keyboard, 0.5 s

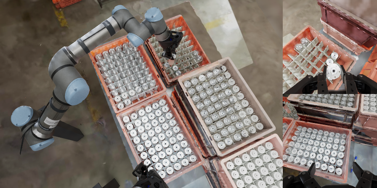R 60 845 -66, 39 85 34, 63 2 -77, 88. L 184 1026 559, 42 88 -20, -43 0 -90, 35. Camera 1265, 0 95 30, 100 0 0

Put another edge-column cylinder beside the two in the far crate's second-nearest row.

L> d2 f8 w4 x35
